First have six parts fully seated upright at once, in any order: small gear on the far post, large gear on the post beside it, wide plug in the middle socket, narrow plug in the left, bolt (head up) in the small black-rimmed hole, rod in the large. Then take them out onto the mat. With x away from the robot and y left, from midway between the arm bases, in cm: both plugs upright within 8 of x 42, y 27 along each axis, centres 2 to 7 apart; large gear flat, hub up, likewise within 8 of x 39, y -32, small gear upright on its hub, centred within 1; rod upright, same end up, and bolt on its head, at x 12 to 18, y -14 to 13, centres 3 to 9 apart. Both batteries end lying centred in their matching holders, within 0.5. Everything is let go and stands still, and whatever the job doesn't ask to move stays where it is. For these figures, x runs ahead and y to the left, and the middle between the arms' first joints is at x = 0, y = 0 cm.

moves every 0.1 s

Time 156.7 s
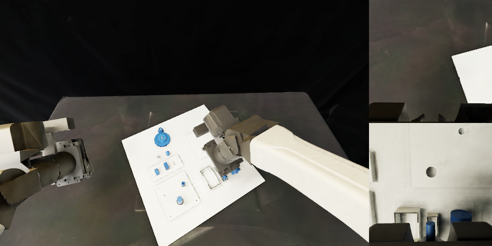C556 R529628283490598517588500548011 L429611281487582556598500521022

hold
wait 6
R501502499499500499490
R502504499
R502506499498500499490
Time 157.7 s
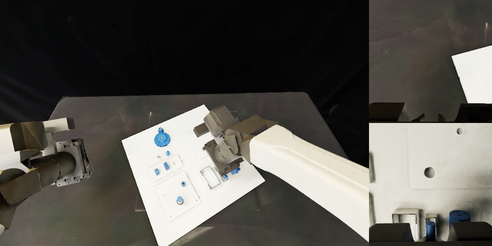C556 R530629283491598517588500547011 L429611281487582556598500521022

R503507499497500498490
R502507499497500498490
R502507498497500499490
R501503499
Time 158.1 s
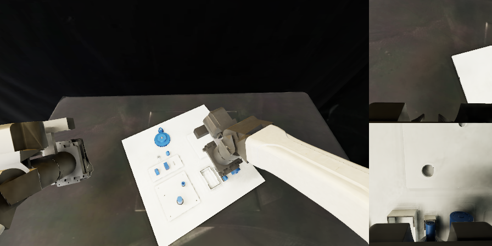C556 R530631283492599515588500547011 L429611281487582556598500521022

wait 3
R500500501
R499501503501500500490
R498501505
R497500507503499501490
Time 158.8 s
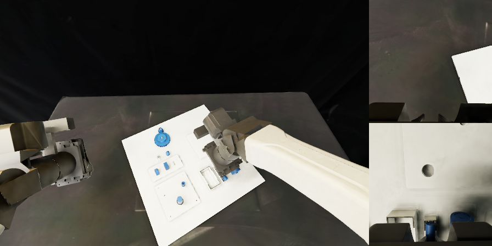C556 R530632283492599514588500547011 L429611281487582556598500521022

R497500507503500501490
R497500507
R497500506
R498500504
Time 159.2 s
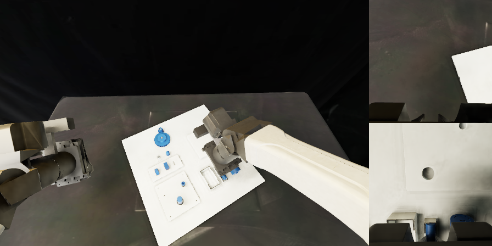C556 R530632284492598515588500547011 L429611281487582556598500521022

R499500504
R499499503
R499499503
R499499503
R499499503
R499499503
R499499503
R499499503
R499499503
R499499503
R499499503
R499499503
R499499503
R499499503
R499499503
R499499503
R499499503
R499499503
R499499503
R499499503
R499499503
R500499501500500500514
R501499500500500500507
R501499500500500500510
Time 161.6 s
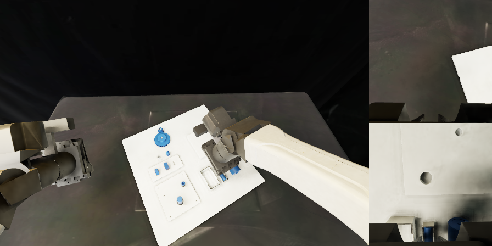C556 R529632286492598519589498546019 L429611281487582556598500521022

R501500494
R503501487494499500507
R504502484492499499500
R504502483492499499500
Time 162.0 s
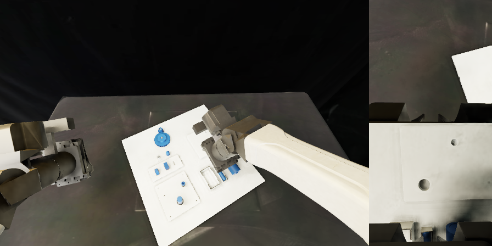C556 R529631287492597521589497546021 L429611281487582556598500521022

R503502484493499500500
R503502487494499500500
R503498488494500499500
R504494488495500499500
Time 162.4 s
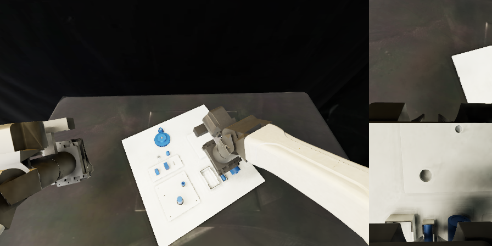C556 R530631284493599516589499546021 L429611281487582556598500521022

R504482491496500499500
R502470496
R498465505503498502531
R497466510506497503531
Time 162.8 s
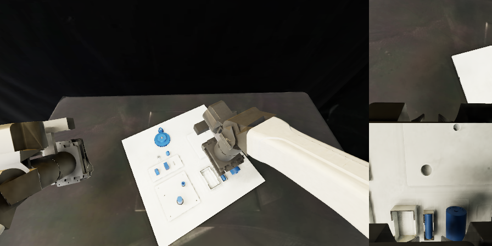C556 R531626283494599513588499547044 L429611281487582556598500521022

R512470511511496506518
R528470512515495508500
R534473508515498507500
R531478505512500505500
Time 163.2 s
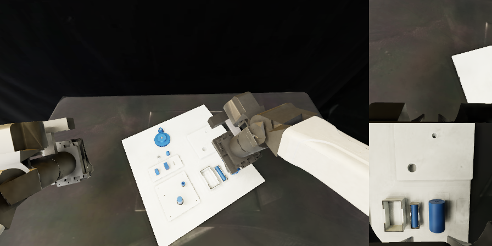C556 R540618285489597521588500547052 L429611281487582556598500521022

R513488505509499504500
R502495503506498503500
R497498502504497502500
R496496502504498502500
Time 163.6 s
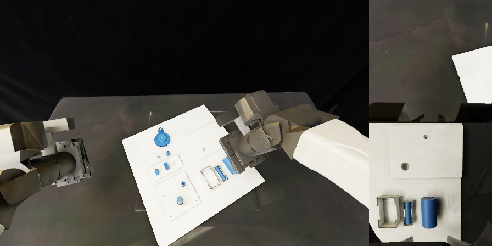C556 R543617285488596523588500547052 L429611281487582556598500521022

R496495503504498502500
R496495503504498502500
R497496502504499501500
R498496501503499501500
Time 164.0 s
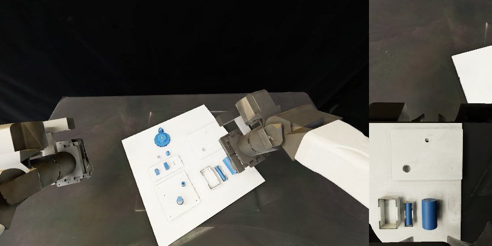C556 R542617286486596526588500548052 L429611281487582556598500521022

R499498501
hold
hold
hold
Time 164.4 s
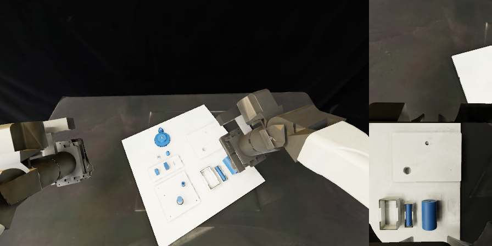C556 R542616287486595527588499548052 L429611281487582556598500521022

hold
R498504503501500500500
R497507507502500501500
R494518512
R492529516502501501500
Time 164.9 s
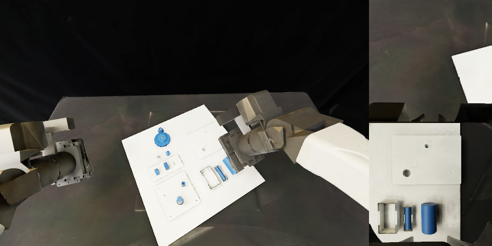C556 R541617288485594530588499548052 L429611281487582556598500521022

R492534514
R493537510498501499500
R496530506
R497522505
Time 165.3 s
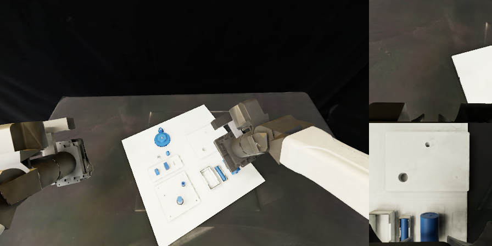C556 R540626290485594529587499549052 L429611281487582556598500521022

R499518503499501499500
R500518501
R500517500497501499500
R501516498496501498500
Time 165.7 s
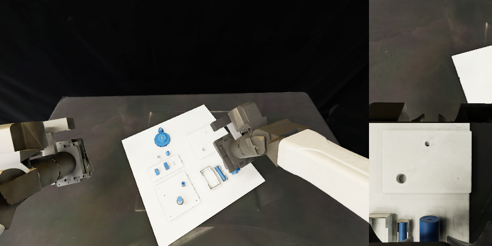C556 R540629291485594530587499549052 L429611281487582556598500521022

R501513498496501499500
R501511498497501499500
R501509499497501499500
R501509498497501499500
R501509499497501499500
R501509499497501499500
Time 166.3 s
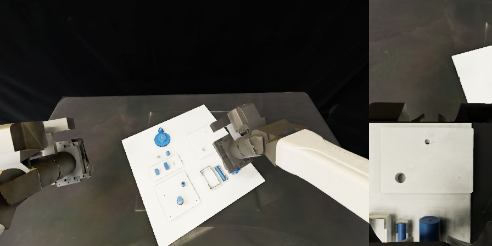C556 R540630290485595528587499549052 L429611281487582556598500521022

R501508499497501499500
R500505499
hold
hold
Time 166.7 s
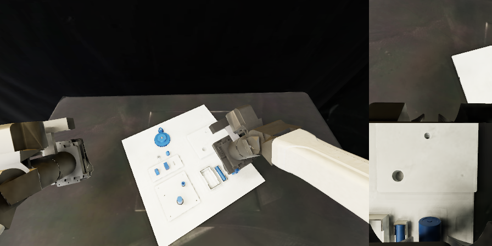C556 R540632290486595526588500548052 L429611281487582556598500521022

hold
hold
hold
hold
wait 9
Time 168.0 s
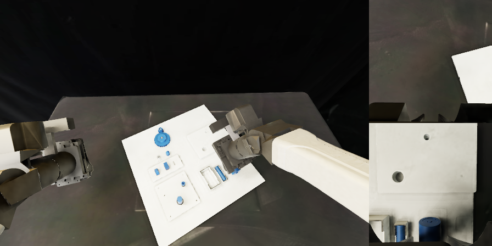C556 R540632290486595527588500548052 L429611281487582556598500521022

R500500500500500500460
R500500500500500500460
R500500500500500500462
R500500500500500500471
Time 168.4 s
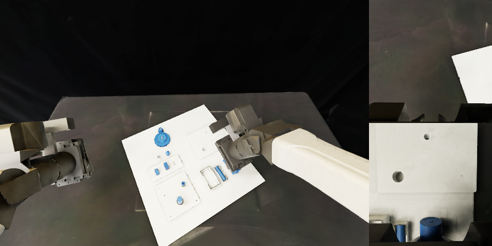C556 R540632290486595526588500548030 L429611281487582556598500521022

R500500500500500500472
R500500500501500500472
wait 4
R502494496499500500490
R503489492497501499490
R501476491497502499490
R497463492497504499490
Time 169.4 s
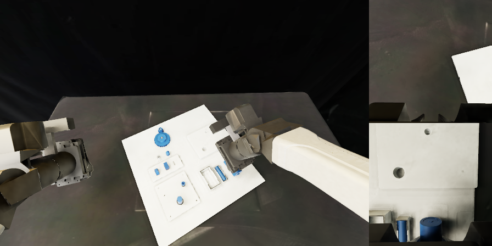C556 R540630288487596523588501547030 L429611281487582556598500521022

R478464488499505499490
R462470482500505499490
R452482473499503499490
R451488470497502499490
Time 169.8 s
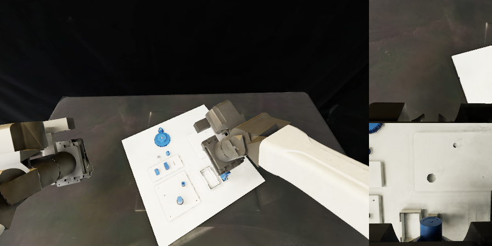C556 R526622283487596523588501548030 L429611281487582556598500521022

R468494482499502499490
R483499494500502499490
R497508500500503498490
R504512504500503498490
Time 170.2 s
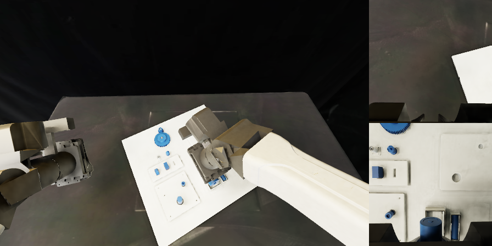C556 R518621279486596523587501549030 L429611281487582556598500521022

R504511503
R505511501499501498490
R506510500
R505509501
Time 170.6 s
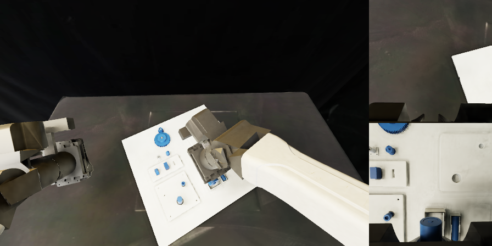C556 R518622279486596523587501549030 L429611281487582556598500521022

R505508501
R505508501
R505507501
R505507501
R505506501
R504505501
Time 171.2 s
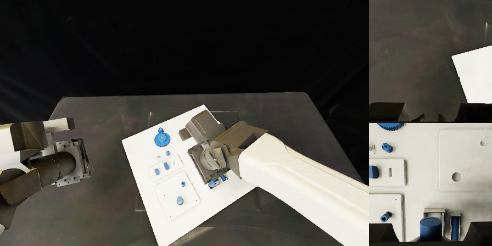C556 R519624279487597522588500548030 L429611281487582556598500521022

R503502501
hold
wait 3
R501502500
R501504500499500499490
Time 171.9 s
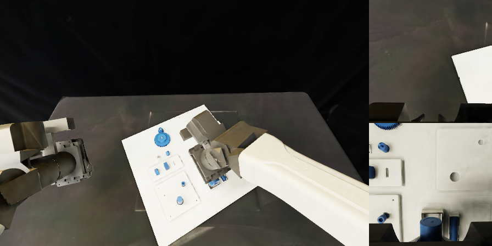C556 R519625279488597522588500548030 L429611281487582556598500521022

R502505500
R501506500498501499490
R501506499
R501506499498500499490
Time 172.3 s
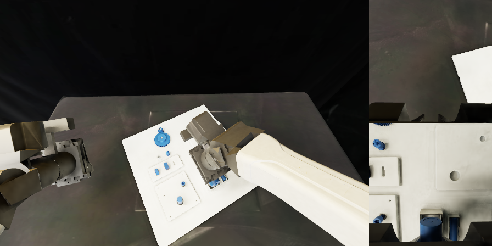C556 R520626279489597521588500547030 L429611281487582556598500521022

R500504499
R500503499
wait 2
R498501502
R497501504501500501490
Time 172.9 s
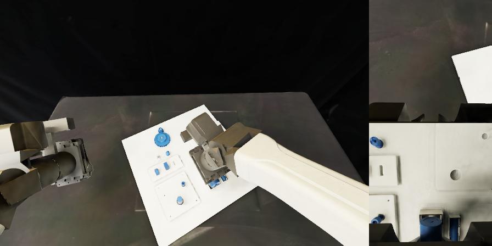C556 R520627279490597520588499547030 L429611281487582556598500521022

R496501506
R495500508503500502490
R496500507
R497500506
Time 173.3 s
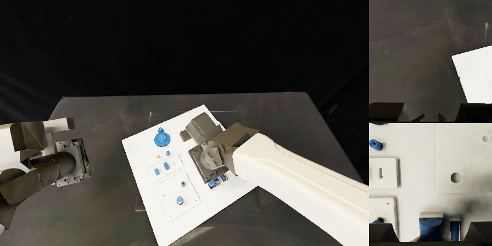C556 R519628280489597521588500547030 L429611281487582556598500521022

R497502505501500501490
R497503505
R497504504
R497504504500500500490
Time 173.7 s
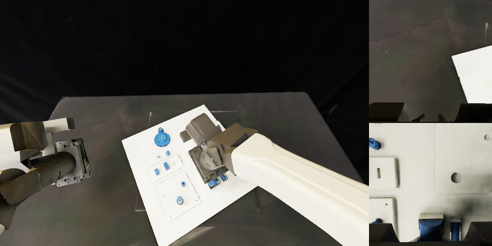C556 R519629280490597520588499547030 L429611281487582556598500521022

R497502504
R497501504
R497498504
R497497505
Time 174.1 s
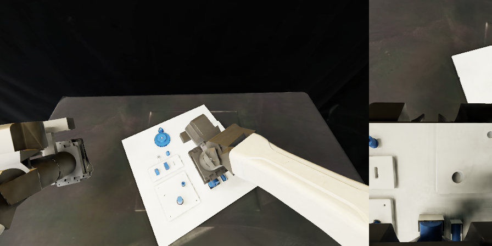C556 R520630280491598519588499547030 L429611281487582556598500521022

R497497505
R497497505
R497497505
R497497505
R497497505
R497497505
R497497505
R497497504
R497497504
R497497504
R497497504
R497497504
R497497504
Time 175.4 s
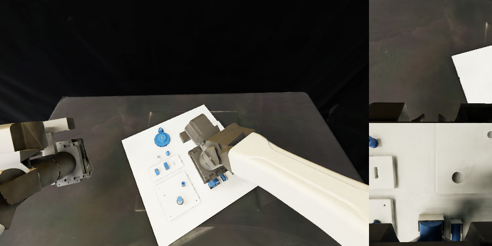C556 R520630280491598519588499547030 L429611281487582556598500521022

R497498504
R497498504
R497498504
R497498504
R497498504
R497498504
R497498504
R497498504
R499499502501500501514
R500500500500500500507
R500500500500500500511
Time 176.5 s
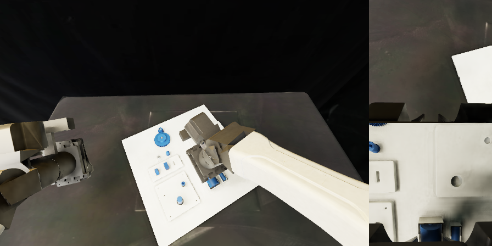C556 R518629283488597522588500547038 L429611281487582556598500521022

R502502495
R511507484493500496500
R515510477490500494500
R516511475490500493500
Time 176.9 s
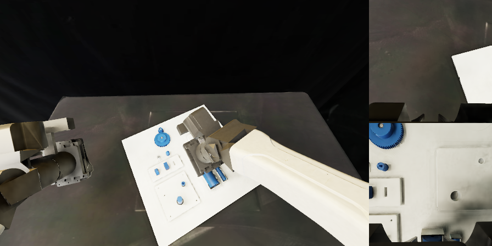C556 R515628286485595527588501547040 L429611281487582556598500521022

R516511475490500493500
R518507472489500492500
R519504470488500492500
R517490473489500492500
R514477478491499494500
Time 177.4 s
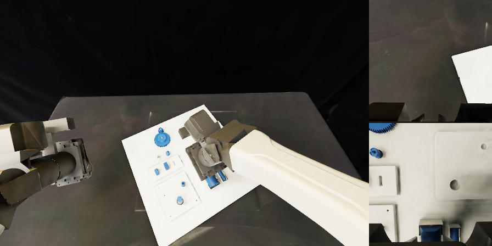C556 R519628282490597521588499547040 L429611281487582556598500521022

R507470488495499497514
R501467497500499500514
R489475508506498504507
R479481517511496507500
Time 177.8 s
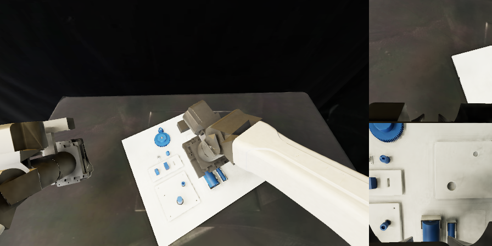C556 R517622284488597523588500547053 L429611281487582556598500521022

R458482535520492514500
R439479552529489519500
R424479559534486523500
R417481561535485523500
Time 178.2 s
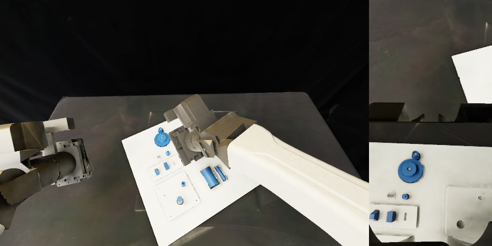C556 R502617298470584545584501554053 L429611281487582556598500521022

R428492552529486519500
R441502541523488514500
R463507523513492508500
R478508508505494504500
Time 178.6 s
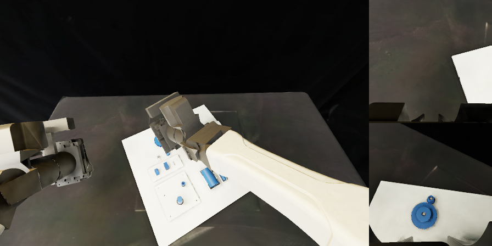C556 R487618311455567559579499561053 L429611281487582556598500521022

R488507498501495501500
R492507494499496500500
R494509493498496499500
R495510492497497498500
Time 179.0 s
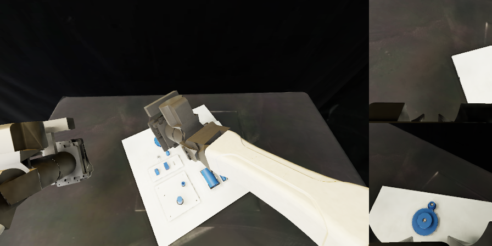C556 R485617312453565560578499562053 L429611281487582556598500521022

R495511491497497498500
R496511491497497498500
R496510492497497498500
R499507494498498499500
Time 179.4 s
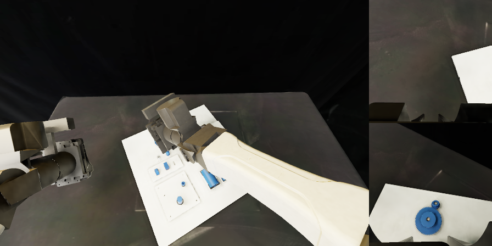C556 R484618311452566558577499564053 L429611281487582556598500521022

R501505496
R503503497
R503503498
R503503498
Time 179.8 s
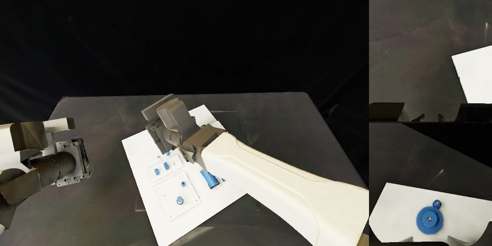C556 R483619310452566558577500564053 L429611281487582556598500521022

R503503498
R503502498
R502500499
hold
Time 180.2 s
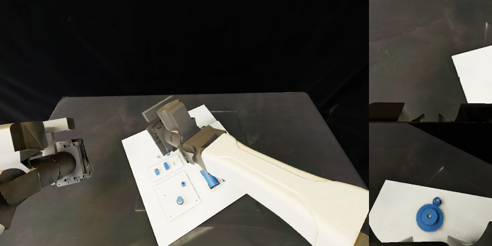C556 R484620310452567557577500564053 L429611281487582556598500521022

R500497501
R500497501
R500497501
R500497501
R500497501
R499497501
R499497501
R499497501
R499497501
R497499504
R495501506
R487508515
R480516524
R478523526
R482526521
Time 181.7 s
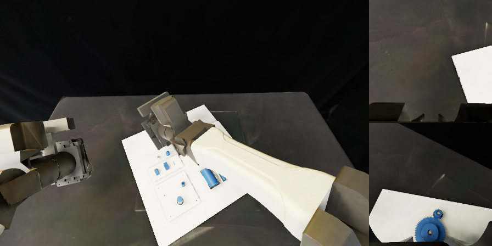C556 R478623316452566558577500564053 L429611281487582556598500521022

R489521513
R494514508
R497512504
R497513503
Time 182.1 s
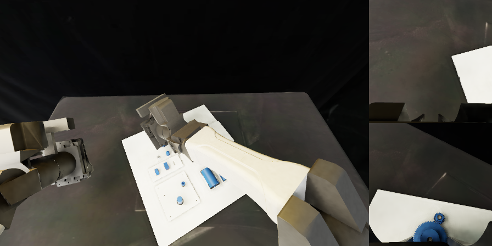C556 R477626318452567557577500564053 L429611281487582556598500521022

R497514503
R498515503
R499515503
R499514502
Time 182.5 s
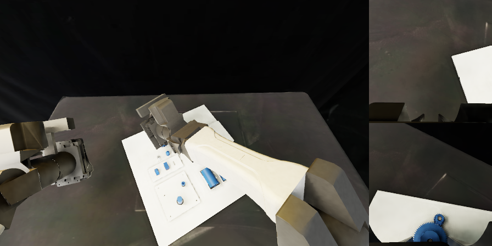C556 R477626318452566557577500564053 L429611281487582556598500521022

R499515501
R499515501
R500515500
R500514500
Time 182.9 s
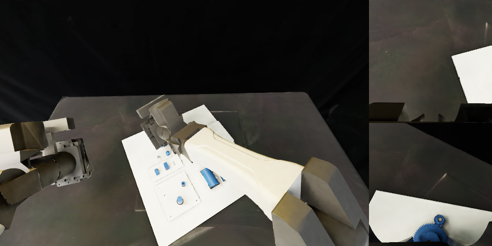C556 R477629318452566557577500564053 L429611281487582556598500521022

R500510499
R499502501
R499497502
R500497501
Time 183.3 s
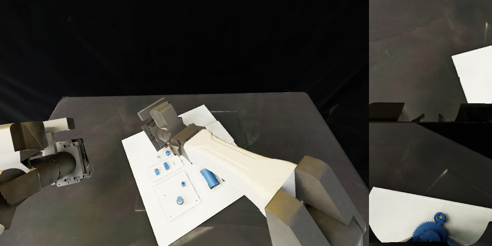C556 R477631318452567557577500564053 L429611281487582556598500521022

R500497501
R500498500
hold
R500498500
R500498500
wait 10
R500498500500500500460
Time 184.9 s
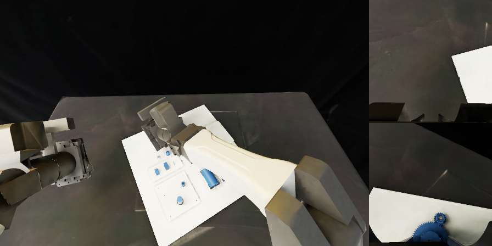C556 R477631318452567557577500564047 L429611281487582556598500521022

R500499500500500500460
R500498500500500500460
R500498500500500500471
R500498500500500500472
